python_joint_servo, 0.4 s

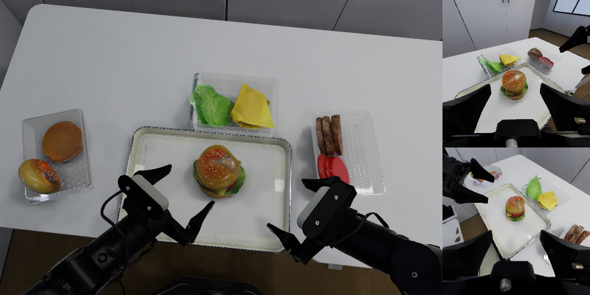R joints 18 70 -49 43 45 -62, 263 -107 175, 39 59 -70, 83 -56 -2, 96. L joints -37 65 -31 11 -3 -17, 276 82 157, 71 -53 -47, -57 -82 5, 99. Camera 156 11 759, 33 3 -95, 11 -99 1
right.servo_j([0.317, 1.221, -0.856, 0.756, 0.782, -1.088])
right.gripper.move(0.096)
left.servo_j([-0.649, 1.130, -0.539, 0.201, -0.059, -0.295])
left.gripper.move(0.099)

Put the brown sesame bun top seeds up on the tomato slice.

right.gripper.move(0.097)
left.servo_j([-0.643, 1.113, -0.547, 0.311, -0.029, -0.402])
left.gripper.move(0.100)
